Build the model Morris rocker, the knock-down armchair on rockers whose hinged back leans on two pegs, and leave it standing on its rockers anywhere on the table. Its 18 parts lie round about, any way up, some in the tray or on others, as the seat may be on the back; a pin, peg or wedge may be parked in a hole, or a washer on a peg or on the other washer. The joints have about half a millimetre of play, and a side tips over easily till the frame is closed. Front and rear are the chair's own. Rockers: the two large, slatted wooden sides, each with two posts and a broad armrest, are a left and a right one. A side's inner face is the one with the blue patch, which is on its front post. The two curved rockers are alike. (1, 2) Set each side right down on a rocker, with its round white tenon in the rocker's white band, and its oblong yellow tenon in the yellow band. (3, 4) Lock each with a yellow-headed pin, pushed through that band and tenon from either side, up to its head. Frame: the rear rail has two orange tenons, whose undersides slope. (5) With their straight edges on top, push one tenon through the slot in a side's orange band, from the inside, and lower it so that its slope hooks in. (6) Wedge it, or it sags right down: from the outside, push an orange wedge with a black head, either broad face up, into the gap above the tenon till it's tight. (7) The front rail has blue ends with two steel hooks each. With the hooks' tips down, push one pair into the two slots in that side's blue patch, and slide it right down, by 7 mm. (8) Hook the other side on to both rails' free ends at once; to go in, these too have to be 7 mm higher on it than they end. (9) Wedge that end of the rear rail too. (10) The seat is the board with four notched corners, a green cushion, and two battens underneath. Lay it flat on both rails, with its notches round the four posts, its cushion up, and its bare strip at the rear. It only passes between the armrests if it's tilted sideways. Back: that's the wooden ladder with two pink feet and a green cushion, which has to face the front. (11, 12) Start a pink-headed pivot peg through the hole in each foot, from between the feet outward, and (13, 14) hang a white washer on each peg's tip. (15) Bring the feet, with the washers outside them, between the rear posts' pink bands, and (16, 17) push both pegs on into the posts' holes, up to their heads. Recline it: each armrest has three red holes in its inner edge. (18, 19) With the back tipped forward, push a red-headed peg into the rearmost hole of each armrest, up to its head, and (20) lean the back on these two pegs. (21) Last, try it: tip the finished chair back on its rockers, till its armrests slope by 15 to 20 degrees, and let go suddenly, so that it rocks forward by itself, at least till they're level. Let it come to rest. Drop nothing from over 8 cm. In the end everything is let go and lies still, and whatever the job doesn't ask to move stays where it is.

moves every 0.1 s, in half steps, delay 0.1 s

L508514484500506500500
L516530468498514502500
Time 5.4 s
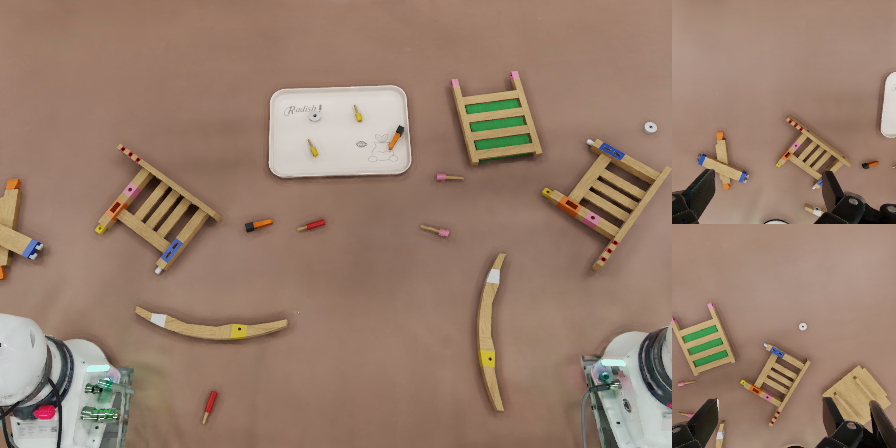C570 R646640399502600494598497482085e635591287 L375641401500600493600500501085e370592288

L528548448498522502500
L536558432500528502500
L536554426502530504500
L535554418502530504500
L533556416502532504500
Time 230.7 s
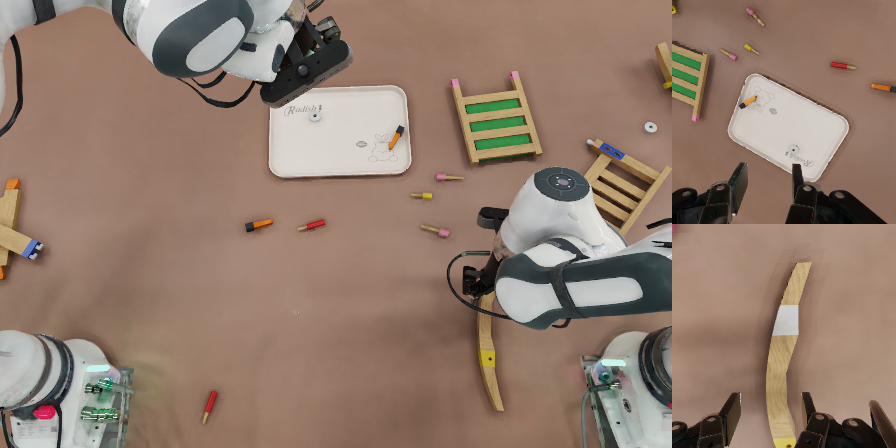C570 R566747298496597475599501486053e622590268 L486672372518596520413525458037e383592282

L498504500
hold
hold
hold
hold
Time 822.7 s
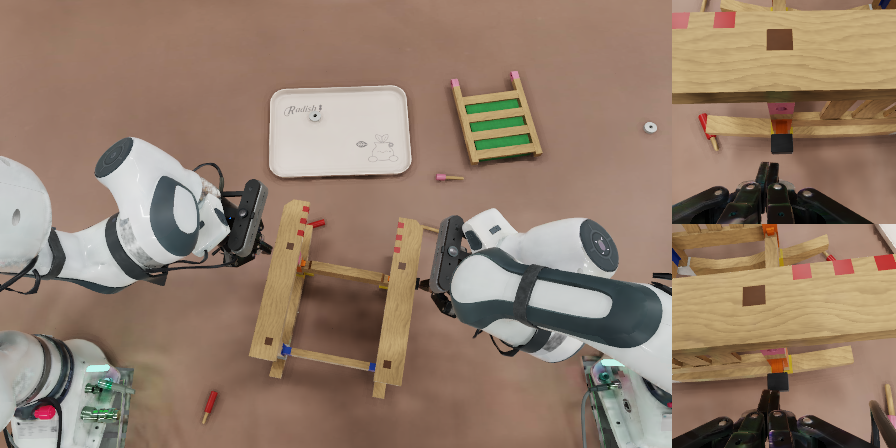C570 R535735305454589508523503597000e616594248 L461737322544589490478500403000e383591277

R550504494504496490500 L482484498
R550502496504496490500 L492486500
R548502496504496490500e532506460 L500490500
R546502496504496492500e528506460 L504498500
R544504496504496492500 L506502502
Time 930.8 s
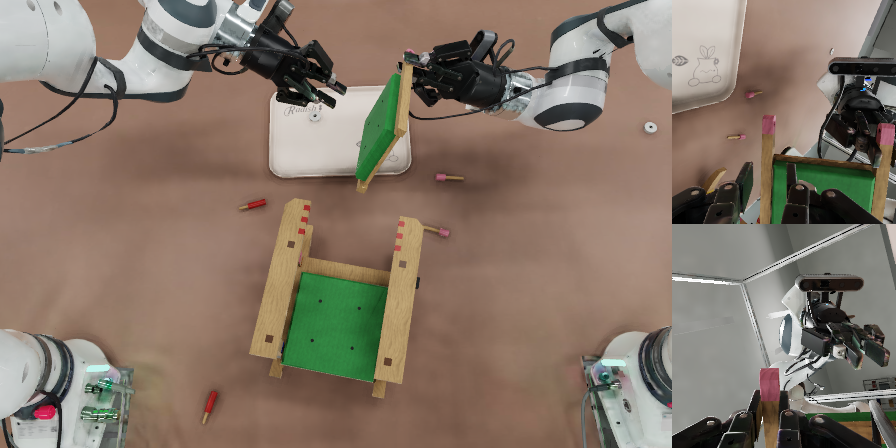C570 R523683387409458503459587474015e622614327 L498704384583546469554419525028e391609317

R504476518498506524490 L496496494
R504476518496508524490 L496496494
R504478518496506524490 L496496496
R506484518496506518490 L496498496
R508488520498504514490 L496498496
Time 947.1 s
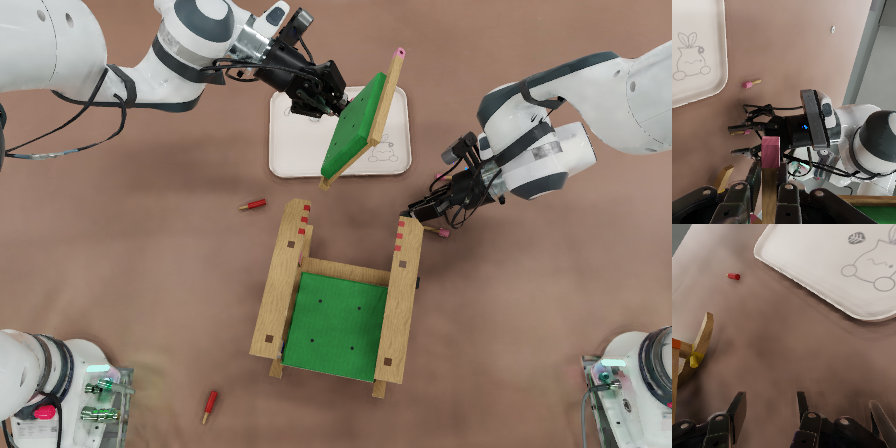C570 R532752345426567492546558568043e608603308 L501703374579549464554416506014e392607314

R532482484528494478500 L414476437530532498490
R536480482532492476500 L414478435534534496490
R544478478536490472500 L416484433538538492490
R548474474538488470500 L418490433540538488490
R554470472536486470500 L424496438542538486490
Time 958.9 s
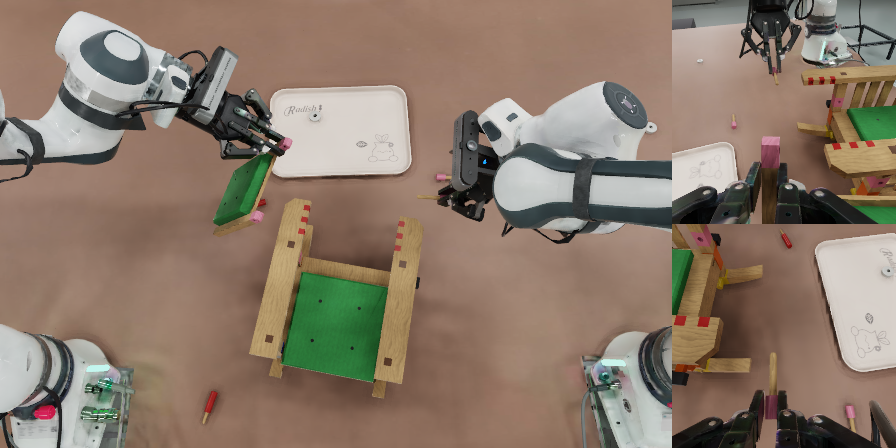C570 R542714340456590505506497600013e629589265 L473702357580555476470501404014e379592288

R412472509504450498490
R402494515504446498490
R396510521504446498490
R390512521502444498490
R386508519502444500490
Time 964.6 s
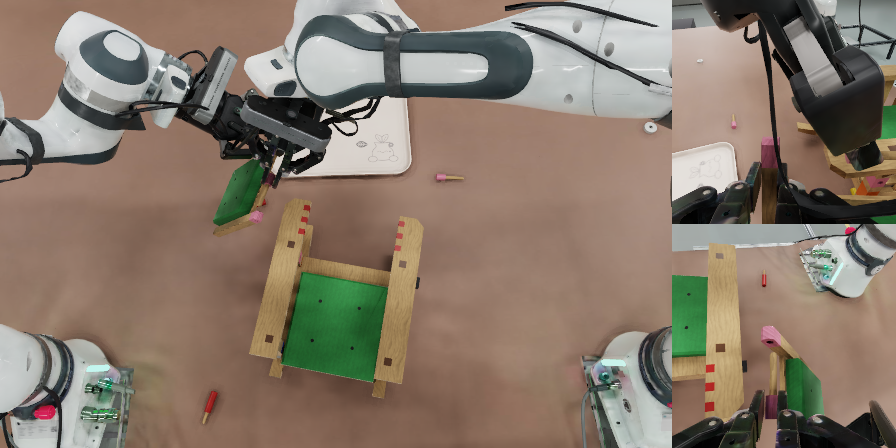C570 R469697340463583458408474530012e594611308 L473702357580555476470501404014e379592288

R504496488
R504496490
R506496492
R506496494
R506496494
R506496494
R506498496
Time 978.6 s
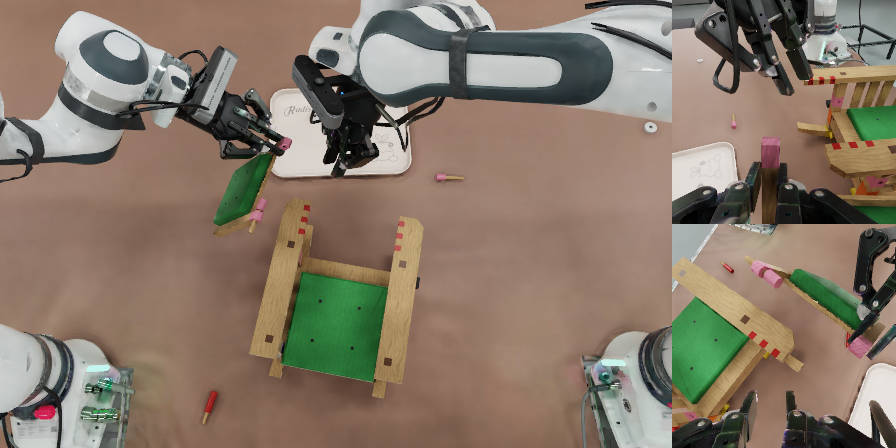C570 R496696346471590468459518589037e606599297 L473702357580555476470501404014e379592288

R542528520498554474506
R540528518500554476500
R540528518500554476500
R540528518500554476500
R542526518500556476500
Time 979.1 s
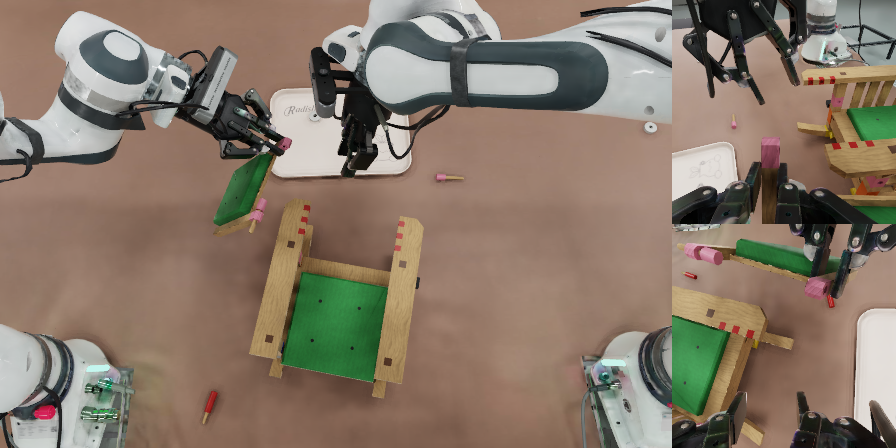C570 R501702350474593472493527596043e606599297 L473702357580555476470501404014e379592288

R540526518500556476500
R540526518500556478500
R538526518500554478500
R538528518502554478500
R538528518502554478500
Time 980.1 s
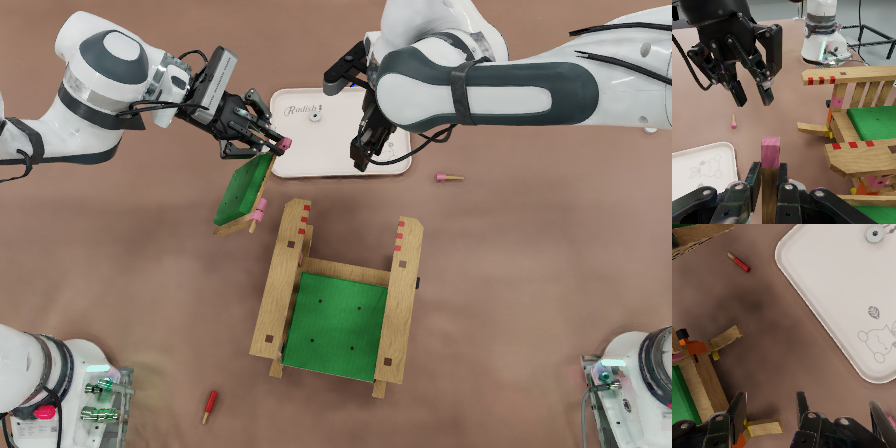C570 R511712356483596480561526575043e606599297 L473702357580555476470501404014e379592288

R532532518502554480500
R532534518504554482500
R530536518504556482500
R530538518504556482500
R530538518504556482500
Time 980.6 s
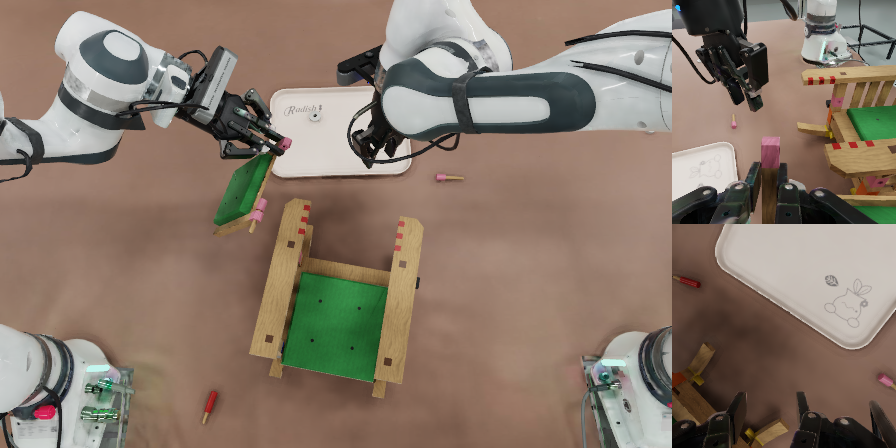C570 R516716359487598484585519549043e605599297 L473702357580555476470501404014e379592288

R528538518504556482500
R528538520504556482500
R528538518506554484500
R528538518506554484500
R530538518506556484500
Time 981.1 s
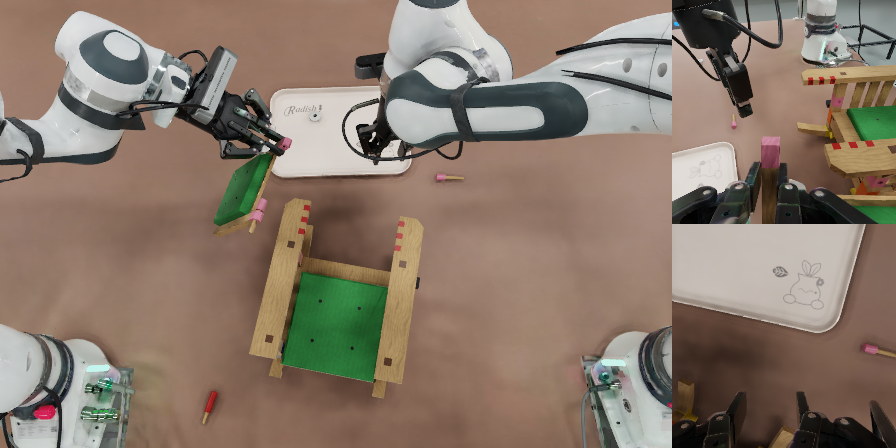C570 R521721361492599487598510518043e604600298 L473702357580555476470501404014e379592288

R530538516506556484500
R530538516508556484500
R530538516508556484500e494504506
R532538516508556484500e494506506
R532536516508556486500
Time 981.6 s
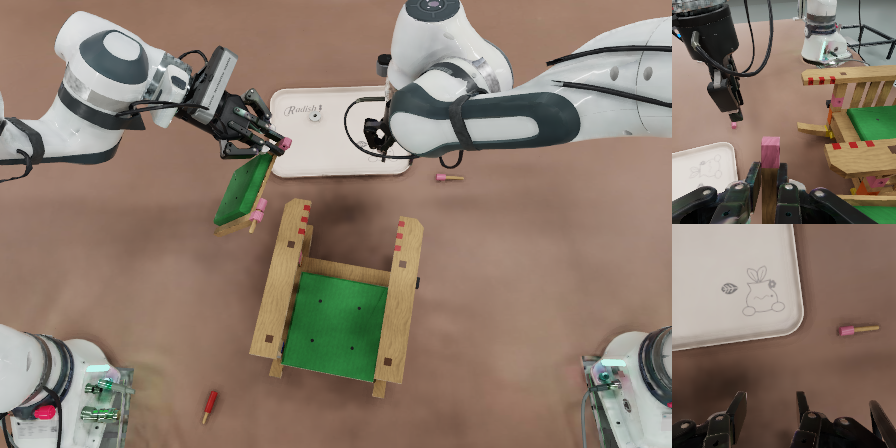C570 R525727363497599490598501483043e603601298 L473702357580555476470501404014e379592288

R532536516508554486500
R534536516508554486500
R536536518510556486500
R536536516510556486500
R534536514512556486500
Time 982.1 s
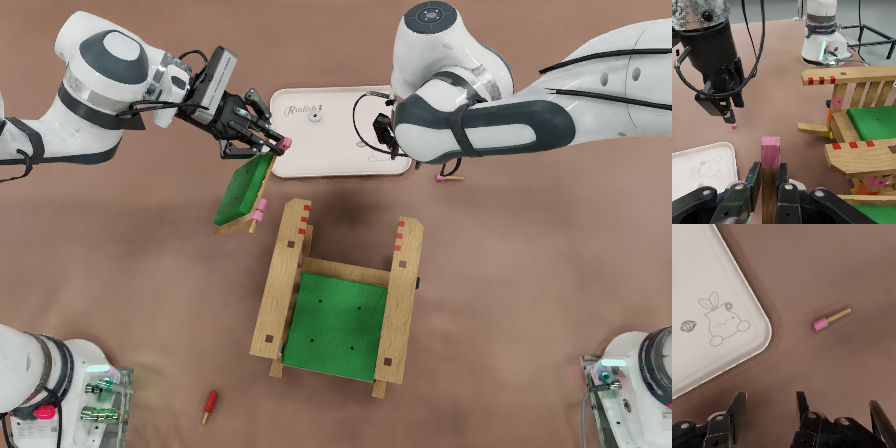C570 R531732366502600491586494450043e602602300 L473702357580555476470501404014e379592288

R532536512512554486500
R532534512512554488500
R532534512512554488500
R534534512514554488500
R536534512514554486500
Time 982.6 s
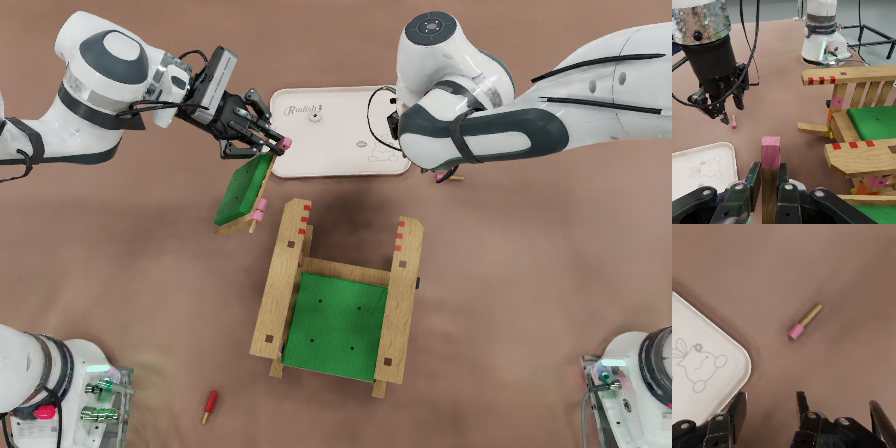C570 R536737367507600493563490423043e600603300 L473702357580555476470501404014e379592288

R536534510514554486500
R536534510514554486500
R536534510516554488500
R536534510516554488500
R536532510516550488500
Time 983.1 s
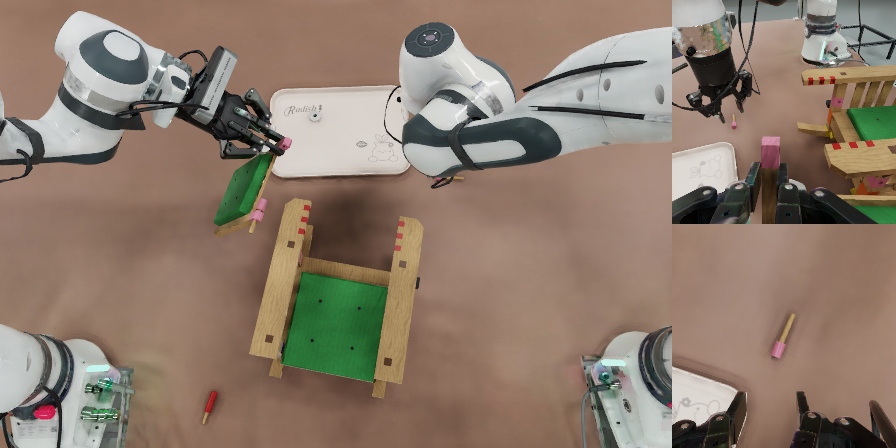C570 R541742368513599495532491406043e598604301 L473702357580555476470501404014e379592288

R530524508514538490500
R526520508514532492500
R522518508512528492500
R524516508512528492500
R522516508512524492500
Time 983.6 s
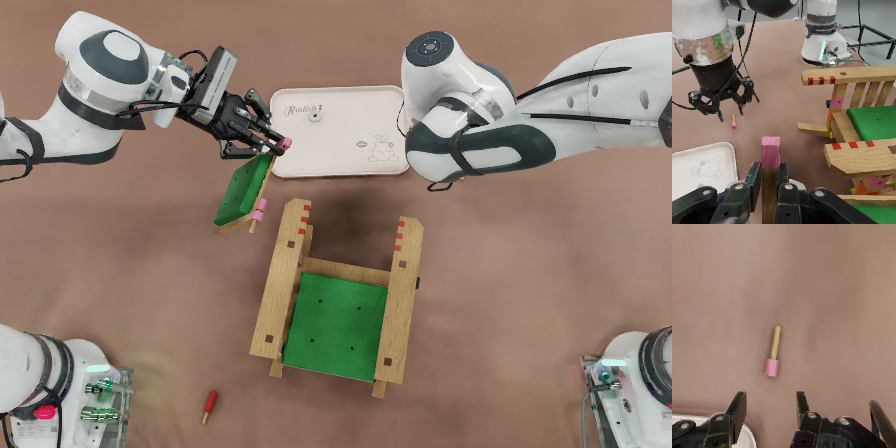C570 R545745369516599496510494401043e596605301 L473702357580555476470501404014e379592288

R522516506512524492500
R524516506512524492500
R520514506512520494500
R516510506510512496500
R512508506508506496500
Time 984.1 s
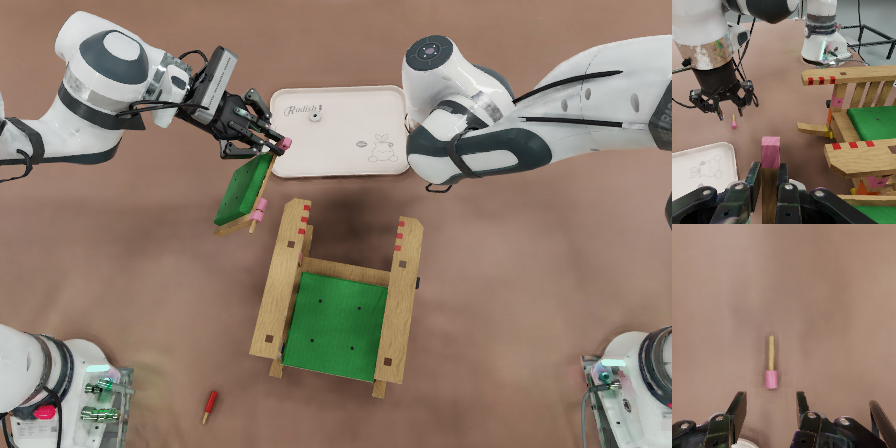C570 R547747369518598496497497400043e595606301 L473702357580555476470501404014e379592288

R510506504508502496500
R510504504508502496500
R510504504508502496500
R508504502506502498500
R504504500
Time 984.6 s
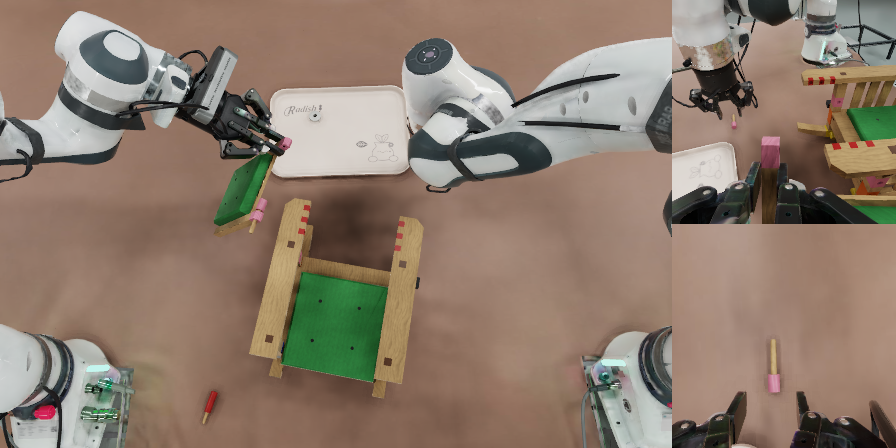C570 R548747370519598499496499400043e594606300 L473702357580555476470501404014e379592288

hold
hold
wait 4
R502506502
R504514502500500502500
R506528502500502504500
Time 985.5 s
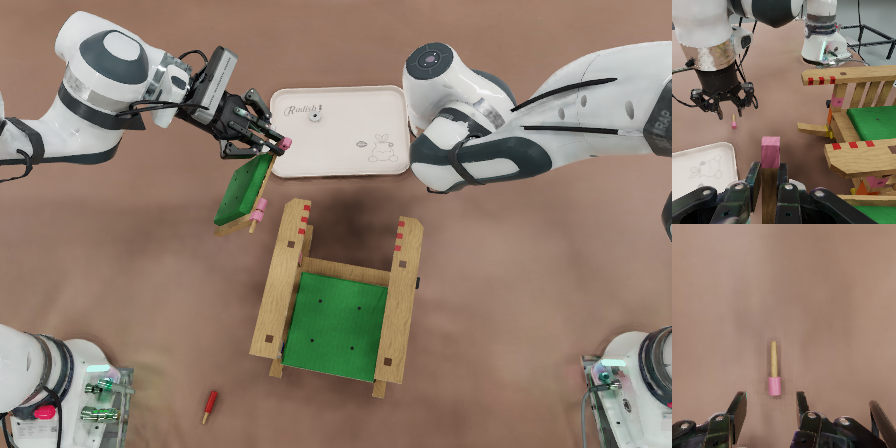C570 R549748370519598500496501400043e594606300 L473702357580555476470501404014e379592288

R510538502
R508536500
R508534500
R504530500
R504526500
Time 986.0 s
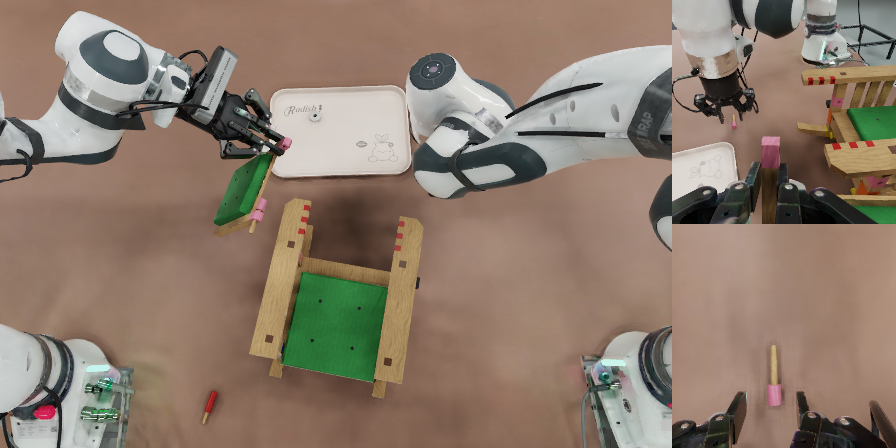C570 R550754370519598501496502400043e592608301 L473702357580555476470501404014e379592288

R502522500
R502522500
R502522500
R500520498496502504500
R500518498496502504500
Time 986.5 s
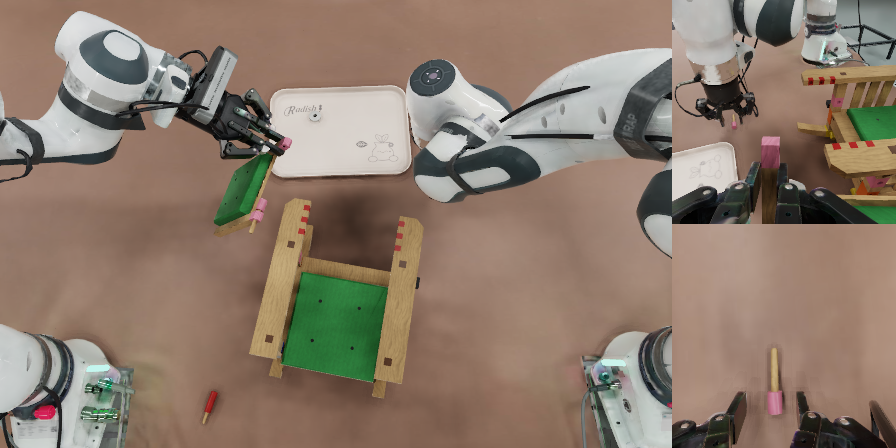C570 R551757370520598501496502400043e590609302 L473702357580555476470501404014e379592288

R498514498496502504500
R498510498496504504500
R498506498496504504500
R496506498496504504500
R496504498496504504500
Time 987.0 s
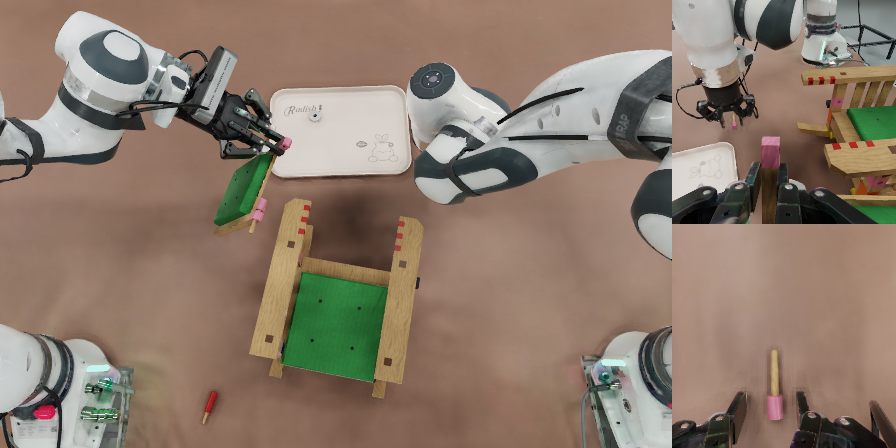C570 R551758370520598501496502400043e590610303 L473702357580555476470501404014e379592288

R496504496496504504500
R496504496496502504500
R494504496496502504500
R494504496
R494502496
R496502498
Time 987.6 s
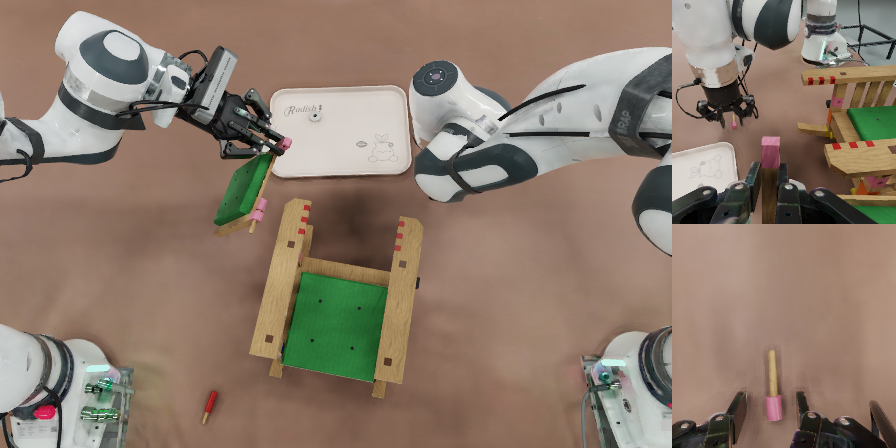C570 R551759370518598500493501400043e590610303 L473702357580555476470501404014e379592288

hold
hold
hold
hold
hold
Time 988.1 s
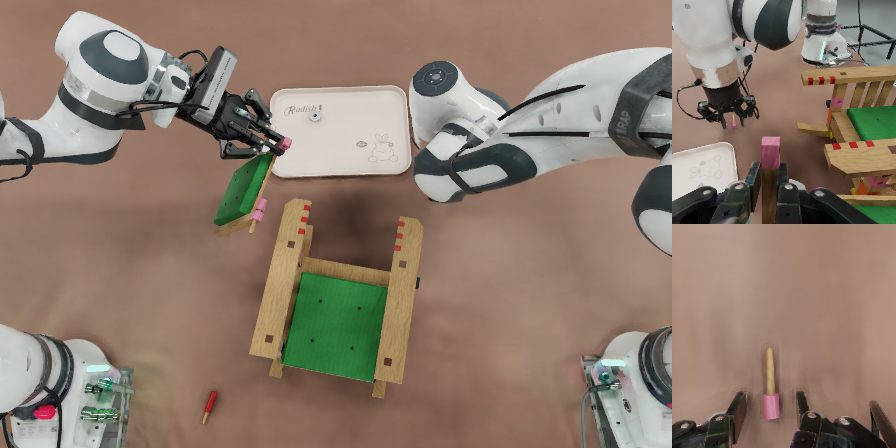C570 R551759370518598499495500400043e590610303 L473702357580555476470501404014e379592288

R500500502500500500460
R500500502500500500460
R500500502500500500460
R500500502500500500471
R500500502500500500486
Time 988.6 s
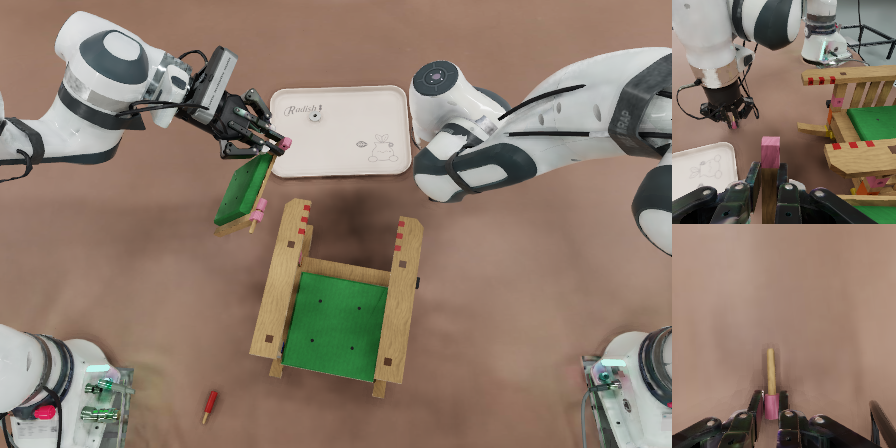C570 R551759370518598499495500400013e590610303 L473702357580555476470501404014e379592288

R500500502500500500488
R500500502500500500488
R500500502500500500488
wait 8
R500494500
R500488500
R500472500
R502458498
R496436492502496500490
R492416486502492500490
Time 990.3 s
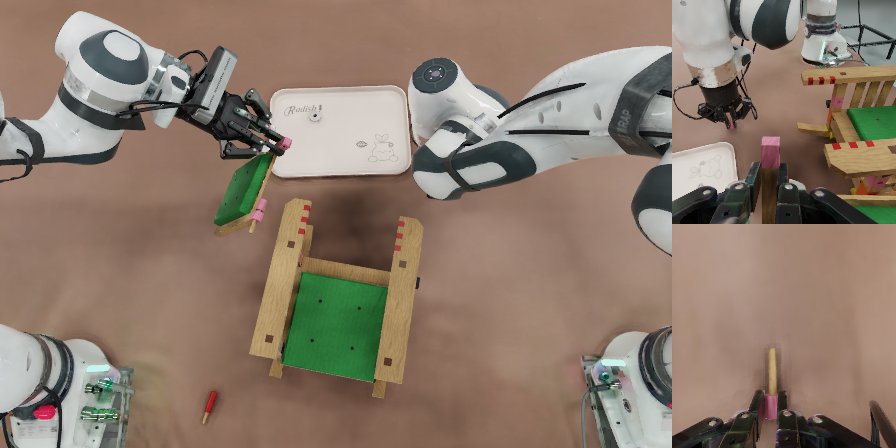C570 R549757371517599500495501400012e591609302 L473702357580555476470501404014e379592288

R474400474506482500490
R458390462510474500490
R440390452514462502490
R432394444518456502490
R430400440520452502490
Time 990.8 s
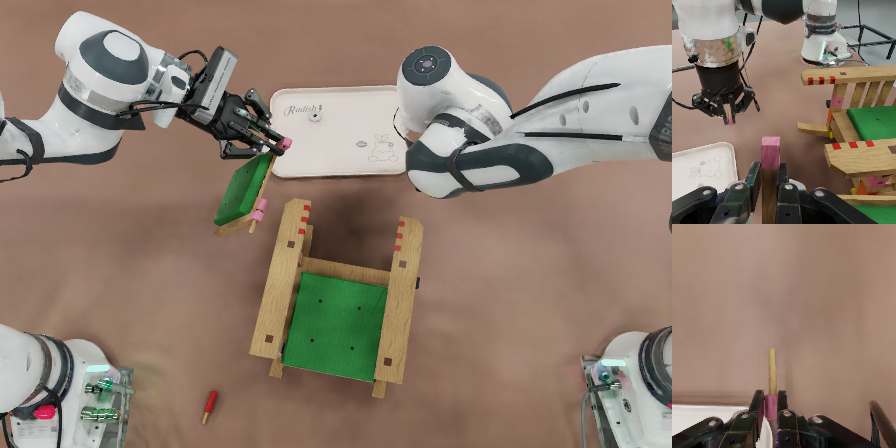C570 R537742369511599508510507401012e595604297 L473702357580555476470501404014e379592288

R432404438522450504490
R430406440522450504490
R430406442522448506490
R428408446522448506490
R428408448524448508490
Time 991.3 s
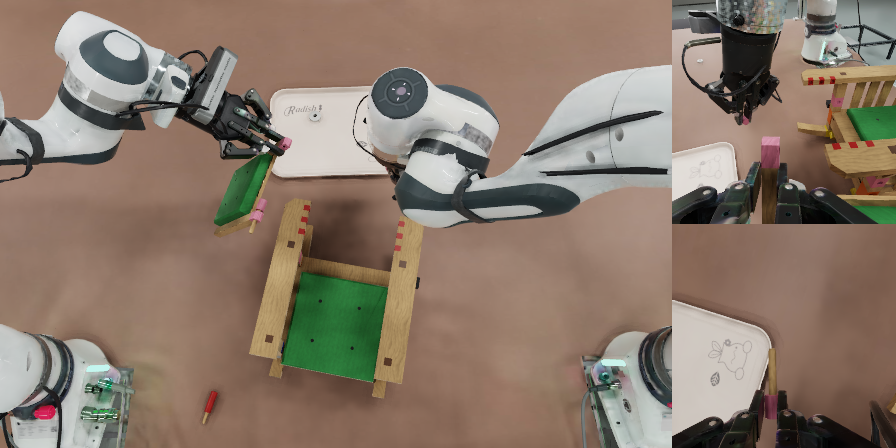C570 R518727360502598522539519410012e599599289 L473702357580555476470501404014e379592288

R426408448524450508490
R426408450524450508490
R424406450524450508490
R420404451524448508490
R418404455526448508490
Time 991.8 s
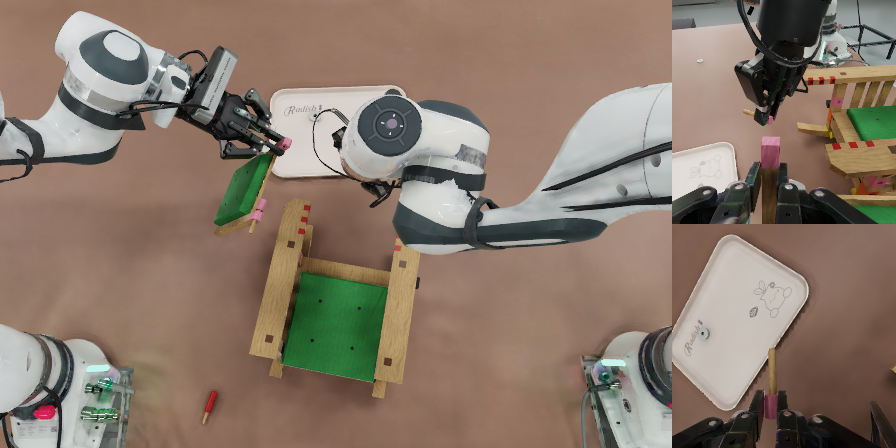C570 R500712352487594532563533429012e602596284 L473702357580555476470501404014e379592288

R414404457526450508490
R412404457526450508490
R412404457526450508490
R416412461526454506490
R422420463524456506490
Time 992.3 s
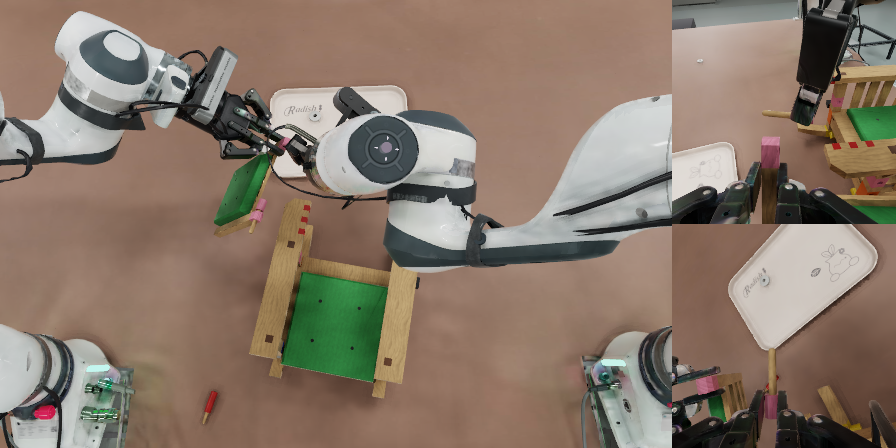C570 R482698344470588537578545456012e603596282 L473702357580555476470501404014e379592288

R438444472520466504490
R448464482516474504490
R464492492512484502490
R470510500510490500490
R478516502510494500490
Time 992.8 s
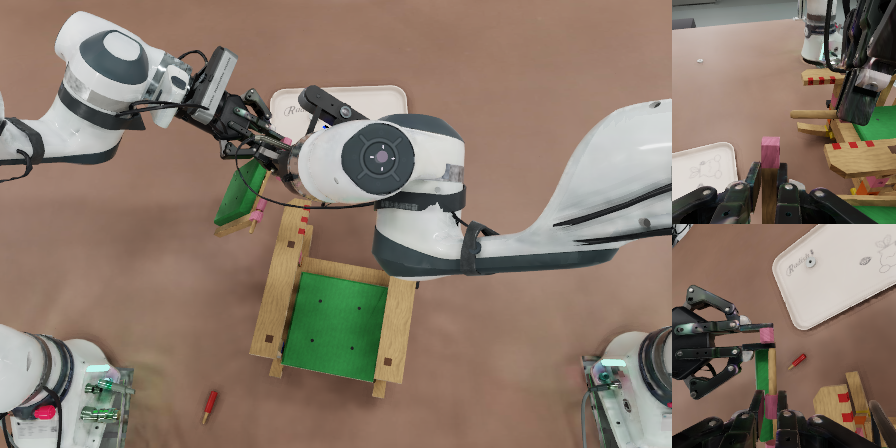C570 R473692341462585537582549471012e602596281 L473702357580555476470501404014e379592288

R478518504508496500490
R480514504508498500490
R482510506508500500490
R484506506508500500490
R484506506506500502490
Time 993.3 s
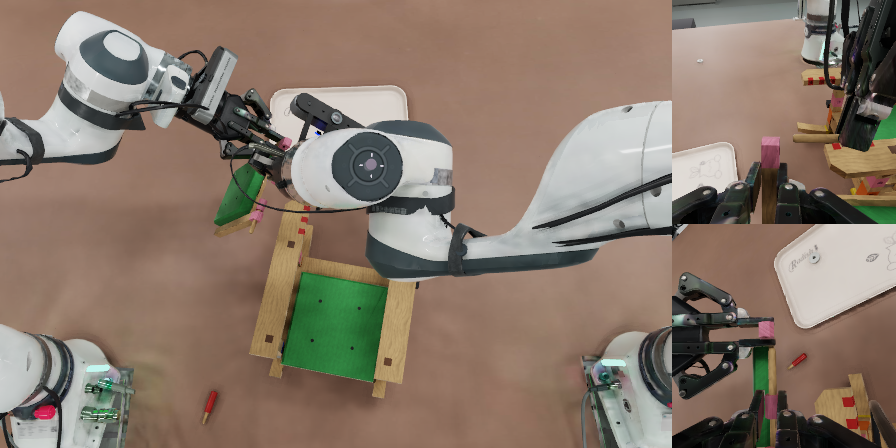C570 R471696341463585537583548473012e599598282 L473702357580555476470501404014e379592288

R484506504506500502490
R486504504506500502490
R490500504506502502490
R492496504506502502490
R494494504506502502490
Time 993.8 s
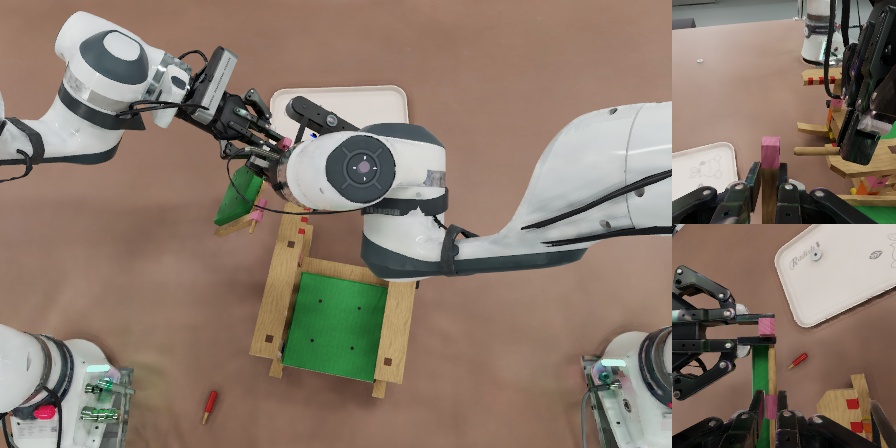C570 R470698341462585537583548473012e597599283 L473702357580555476470501404014e379592288

R494492504506502502490
R494492504506502502490
R496494502
R496498500
hold
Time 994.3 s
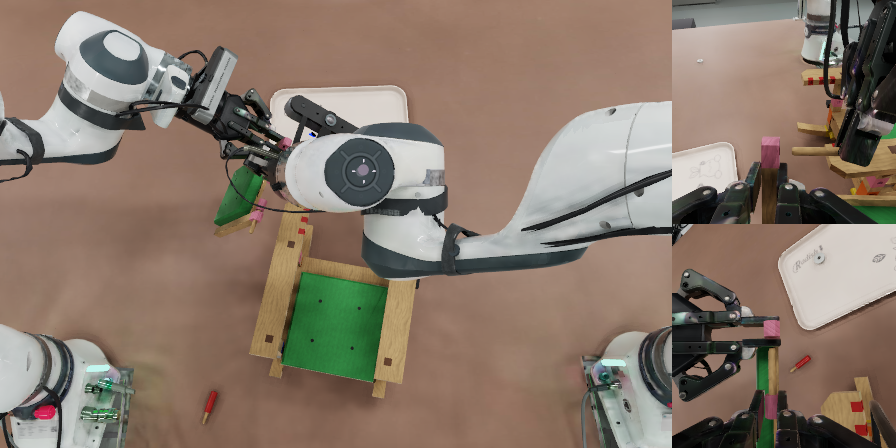C570 R469697342462584539583549474012e597599283 L473702357580555476470501404014e379592288

hold
hold
hold
hold
hold
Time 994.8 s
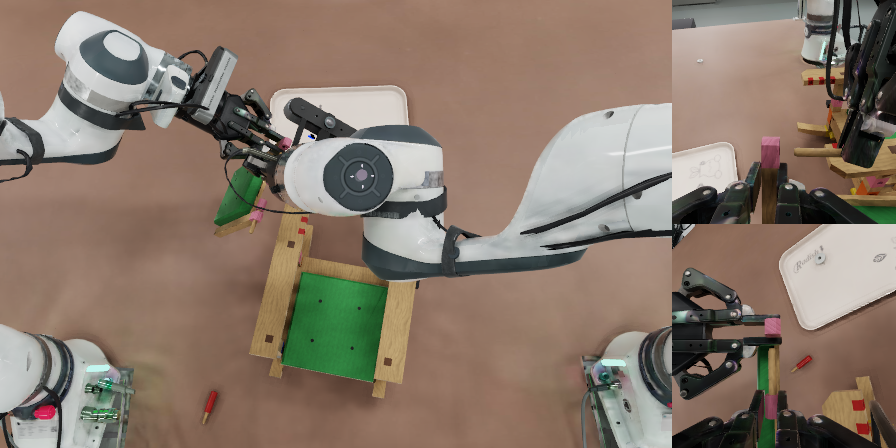C570 R469697342462584539583550474012e597599283 L473702357580555476470501404014e379592288

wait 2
R502498502
R504496506
R506496508
R506496510
R506498508
R506498504
R504498502
R504498502
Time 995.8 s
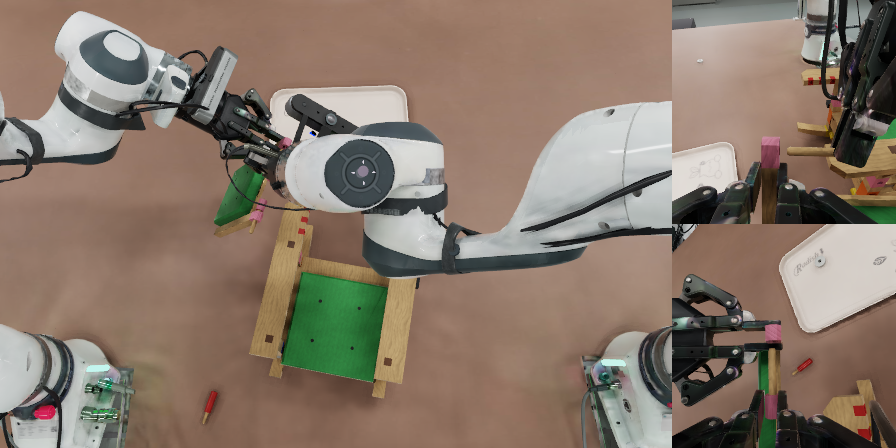C570 R469697343462584540582550473012e597599283 L473702357580555476470501404014e379592288

R504498502
R504498502
R504498502
R504498502
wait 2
R502500496
R502500494
R502500494
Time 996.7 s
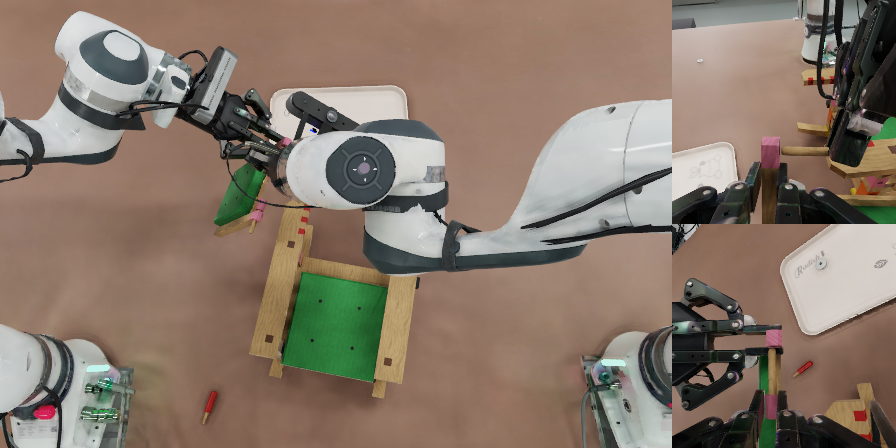C570 R470697344462584540583550474012e597599283 L473702357580555476470501404014e379592288

R502500494
R502500496
R502500496
R504500498
R504500498
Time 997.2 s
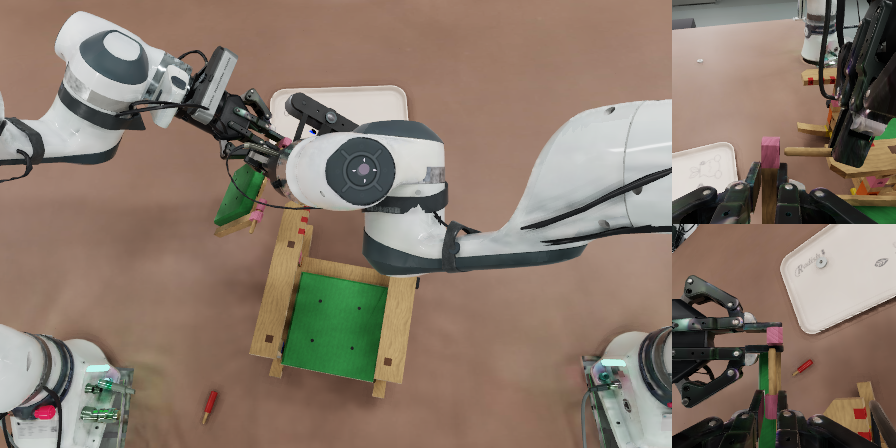C570 R469697343462584540583550474012e597599283 L473702357580555476470501404014e379592288

R504500498
R504500500
R504500500
R506500502
R506500504
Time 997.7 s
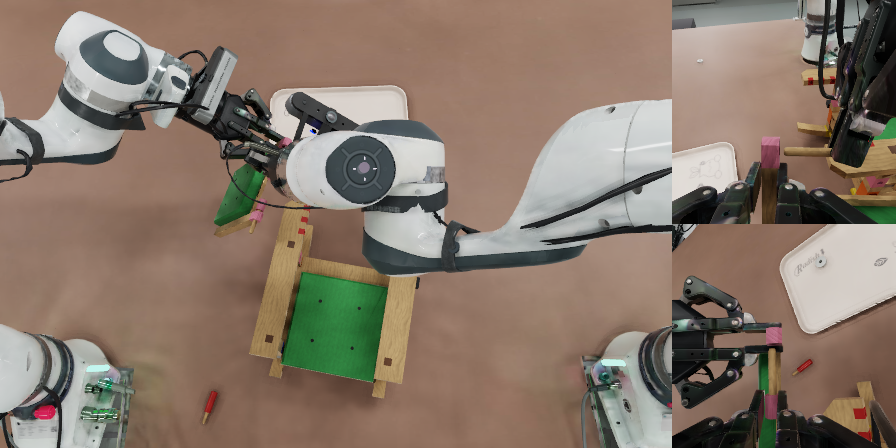C570 R470697343462584539583550474012e597599283 L473702357580555476470501404014e379592288

R506500504
R506500504
R506500504
R504498504
R504498504
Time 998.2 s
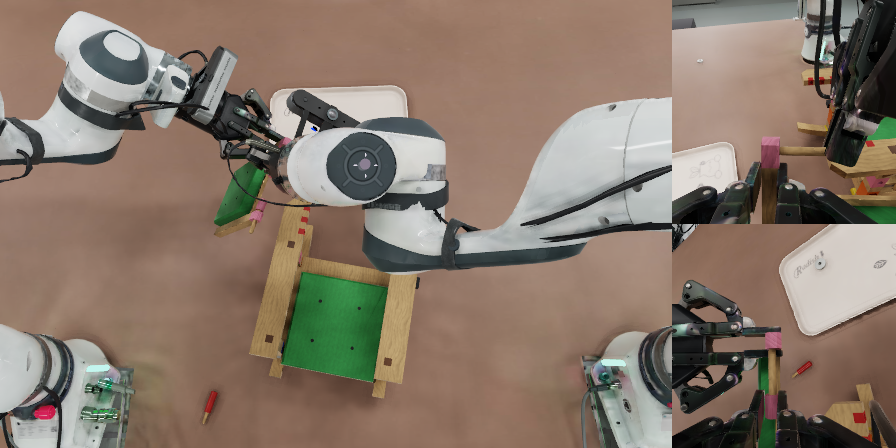C570 R470697344462584539583550474012e597599283 L473702357580555476470501404014e379592288

R506498506
R506498508
R506498508
R506498508
R504498506
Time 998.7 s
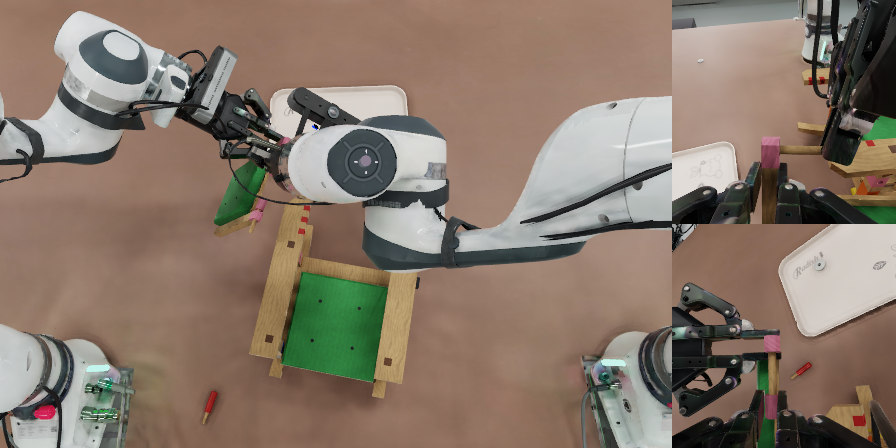C570 R471697345462584539583549474012e597599283 L473702357580555476471501404014e379592288

R504498504
hold
hold
hold
hold
hold
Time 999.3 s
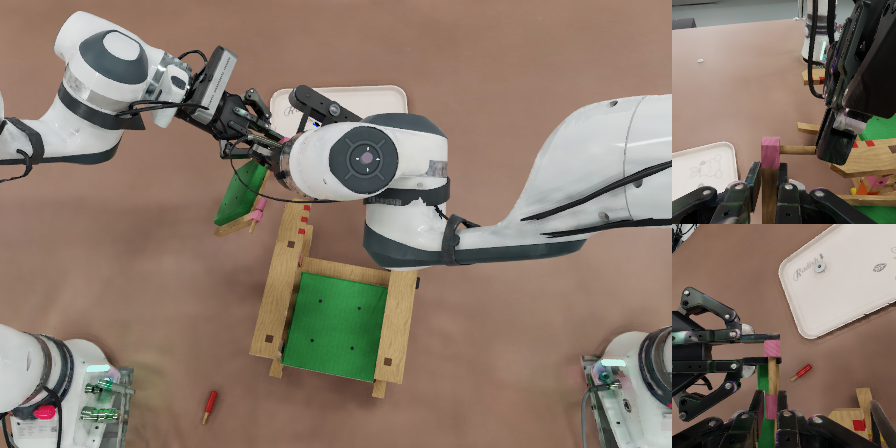C570 R471697346462584539583550474012e597599284 L473702357580555476471501404014e379592288

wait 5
R500500504
R502500506
R504500512
R504500516
R506500520
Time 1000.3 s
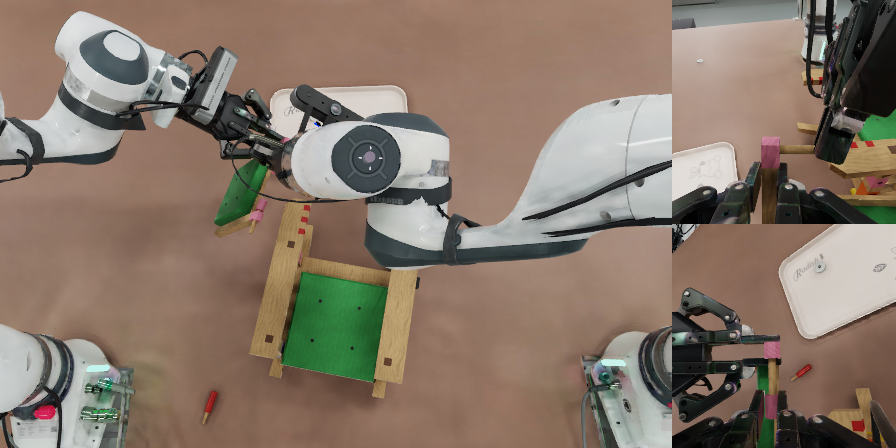C570 R471697347462584539583550474012e597599284 L473702357580555476470501404014e379592288

R506500522
R508500524
R508500526
R506500520
R506500520
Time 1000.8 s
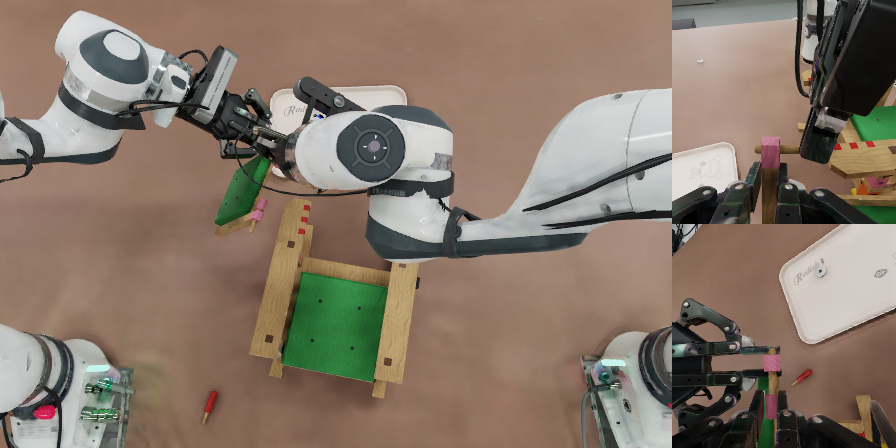C570 R472696350462584539583550474012e598599284 L473702357580555476470501404014e379592288

R506500520
R506502520
R506502522
R504502520
R504502516
